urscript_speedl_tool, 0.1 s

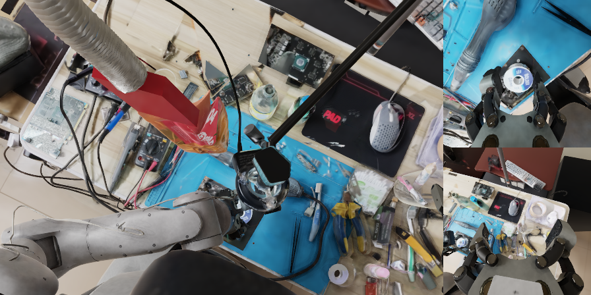R 430 824 60, 11 58 81, 99 1 -14, 121. L 45 1105 29, 36 93 11, 26 1 -96, 61. Camera 1153, 0 99 16, 100 0 0

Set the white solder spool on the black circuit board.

speedl(in_tool([0.000, 0.000, 0.000, 0.00, 0.00, 0.00]), a=5) # right
rq_move(0) # right
speedl(in_tool([-0.006, 0.029, 0.043, -0.03, 0.01, 0.03]), a=5) # left
rq_move(150) # left
